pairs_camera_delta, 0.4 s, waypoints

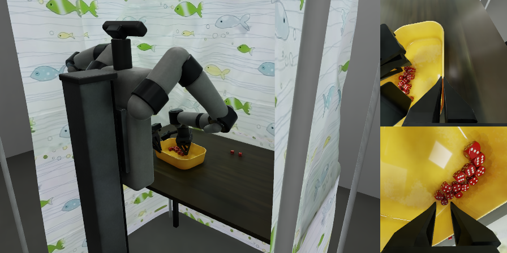R -17 118 1396, 13 88 45, 14 -47 87, 29. L -141 111 1333, 56 82 -13, -71 40 -58, 3. Camera 616, 0 -94 -34

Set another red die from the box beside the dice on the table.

R: position x=+0 y=+8 z=+3 rotation rx=+0.2 ry=-0.2 rz=+0.0 grip=-2 | L: position x=-1 y=+2 z=-2 rotation rx=-0.3 ry=+0.1 rz=+0.3 grip=-3
